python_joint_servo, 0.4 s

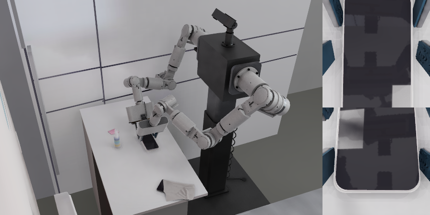R joints -67 95 86 -85 31 103 -77, 419 -87 15, -1 55 -84, 100 1 0, 78. L joints -123 -108 148 -76 -30 82 23, 420 -40 35, 4 -45 -89, -100 -3 -3, 78. Camera 872 1410 1275, -28 -78 -56, -94 34 0
right.servo_j([-1.166, 1.660, 1.506, -1.483, 0.537, 1.805, -1.337])
right.gripper.move(0.078)
left.servo_j([-2.153, -1.885, 2.589, -1.334, -0.518, 1.439, 0.405])
left.gripper.move(0.078)

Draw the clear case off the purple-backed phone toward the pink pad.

right.gripper.move(0.038)
left.servo_j([-2.164, -1.870, 2.615, -1.330, -0.537, 1.418, 0.392])
